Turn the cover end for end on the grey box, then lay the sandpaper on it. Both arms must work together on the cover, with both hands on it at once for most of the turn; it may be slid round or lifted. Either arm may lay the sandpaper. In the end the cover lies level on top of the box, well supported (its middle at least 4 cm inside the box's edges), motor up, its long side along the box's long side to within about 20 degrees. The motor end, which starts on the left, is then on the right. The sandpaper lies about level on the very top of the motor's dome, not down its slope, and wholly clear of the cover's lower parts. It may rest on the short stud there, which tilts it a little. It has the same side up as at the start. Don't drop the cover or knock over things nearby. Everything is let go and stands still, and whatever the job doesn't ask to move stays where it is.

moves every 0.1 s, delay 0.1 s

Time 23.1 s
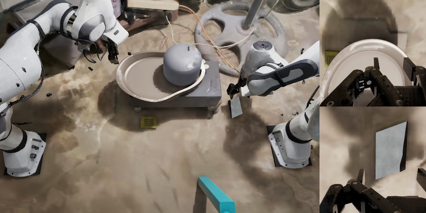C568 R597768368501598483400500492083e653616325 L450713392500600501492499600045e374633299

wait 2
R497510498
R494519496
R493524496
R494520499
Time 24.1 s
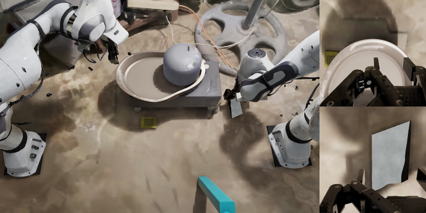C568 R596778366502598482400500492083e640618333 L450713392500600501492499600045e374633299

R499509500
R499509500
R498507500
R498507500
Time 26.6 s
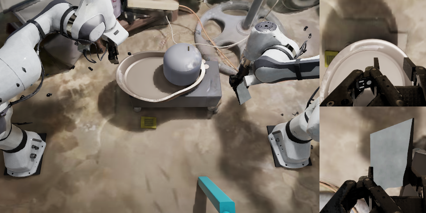C568 R590740369503599483403499477057e669618312 L450713392500600501492499600045e374633299

R483451510500492499490
R480452510500491499490
R476455512500491499490
R473458515499490499490
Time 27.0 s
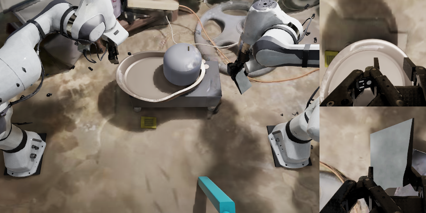C568 R583719373505599484406499466057e668618312 L450713392500600501492499600045e374633299

R467462517499489499490
R465465517499489499490
R466473516500491499490
R470480513500492499490
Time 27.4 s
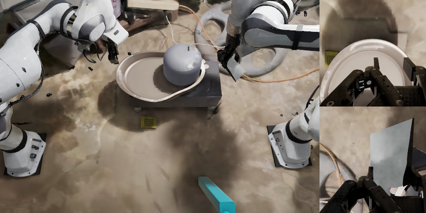C568 R569704379507599484413499451057e659616319 L450713392500600501492499600045e374633299

R473483512500493499490
R471485512500493499490
R469487512500493499490
R468490512500493499490
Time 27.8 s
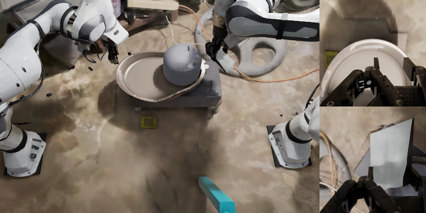C568 R556697383509599486419499442057e648617325 L450713392500600501492499600045e374633299

R468491512500493499490
R467492511500493499490
R467494511500494499490
R467496511500494499490
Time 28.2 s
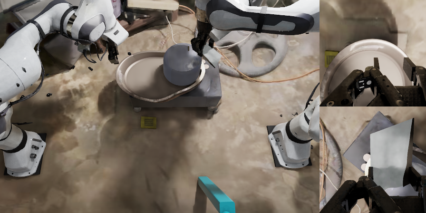C568 R542694387511599487425499434057e636619332 L450713392500600501492499600045e374633299

R467498511500494499490
R469499510500495499490
R480499507500497499490
R485499505500497499490
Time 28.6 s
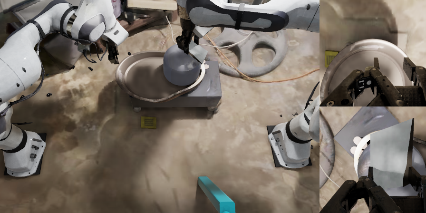C568 R529694391512598487430500428057e624624339 L450713392500600501492499600045e374633299

R486500504500497500490
R484502505501497500490
R487502505
R491500503500499499490
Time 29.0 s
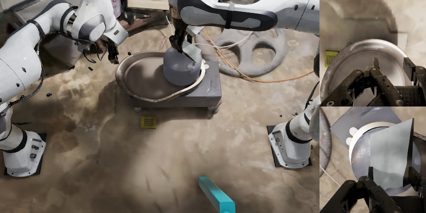C568 R523695392513599488434499425057e619627342 L450713392500600501492499600045e374633299

R492499502
R493501503500499499490
R493501503
R494500502501499500490
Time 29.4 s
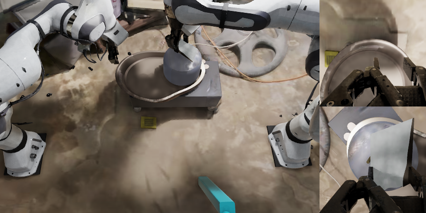C568 R519695393513598488435500424057e615629344 L450713392500600501492499600045e374633299

R494500503500499500490
R497500502
hold
hold
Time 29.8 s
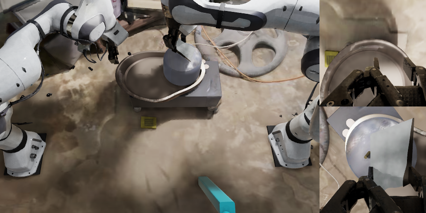C568 R517695393513598488436499424057e614631344 L450713392500600501492499600045e374633299

hold
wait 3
R499506499
R498511498
R497514498
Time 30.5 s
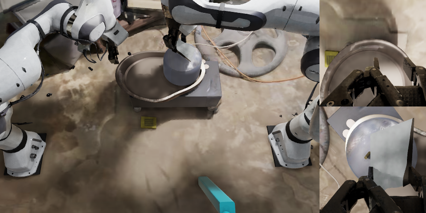C568 R518696393514598488436500423057e613631344 L450713392500600501492499600045e374633299

R497508499
R499505500
R499506500
R499509500
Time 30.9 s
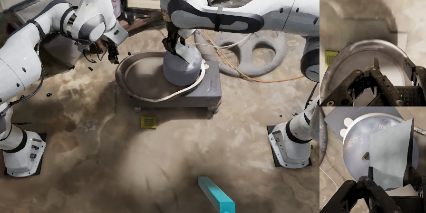C568 R517699393514598488436500423057e613631344 L450713392500600501492499600045e374633299

R499509500
R499508500501499500490
R499505500
R499502499
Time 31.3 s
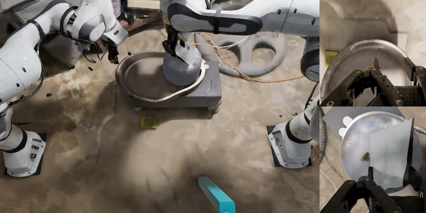C568 R517702393514598489436500423057e613631344 L450713392500600501492499600045e374633299

hold
hold
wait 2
R500500500500500500522
R500500500500500500522
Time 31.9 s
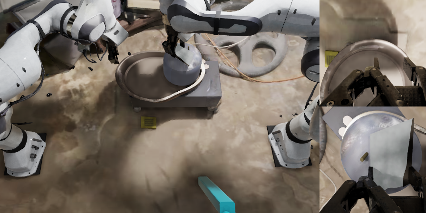C568 R517703393514598489436500423057e613631344 L450713392500600501492499600045e374633299

R500499500500500500522
R500498500500500500516
R502481499500500500507
R504464498
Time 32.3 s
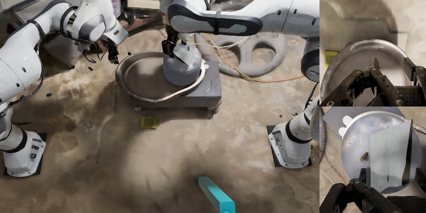C568 R517702393514598489436500423079e614631344 L450713392500600501492499600045e374633299

R510455494
R513460492
R518468489
R521468488
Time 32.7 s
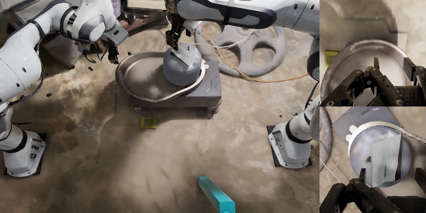C568 R521685390514598489436500423079e617628342 L450713392500600501492499600045e374633299

R515481492
R505496497
R498506501
R498503501
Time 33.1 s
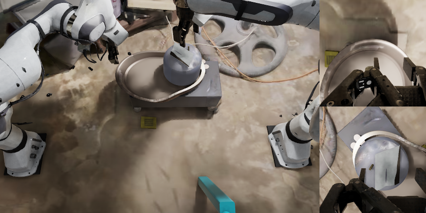C568 R526679388514598489436501423079e621626340 L450713392500600501492499600045e374633299

R500497499
hold
hold
hold
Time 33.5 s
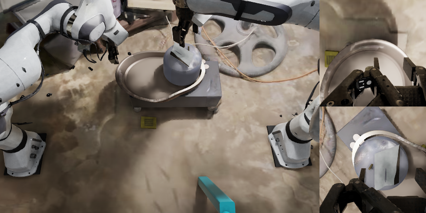C568 R526679388514598489436500423079e620626340 L450713392500600501492499600045e374633299

hold
hold
hold
hold
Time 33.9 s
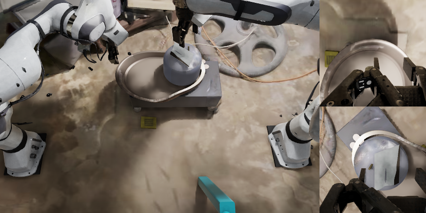C568 R526679388514598489436500423079e620626340 L450713392500600501492499600045e374633299

hold
hold
hold
hold
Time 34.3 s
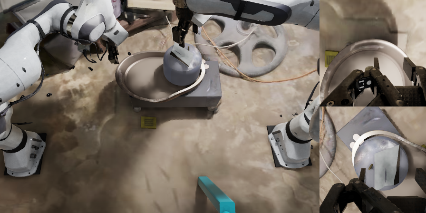C568 R526679388514598489436500423079e620626340 L450713392500600501492499600045e374633299

hold
hold
hold
hold
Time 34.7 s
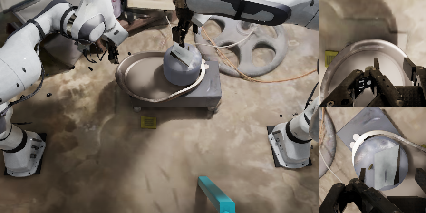C568 R526679388514598489436500423079e620626340 L450713392500600501492499600045e374633299

done
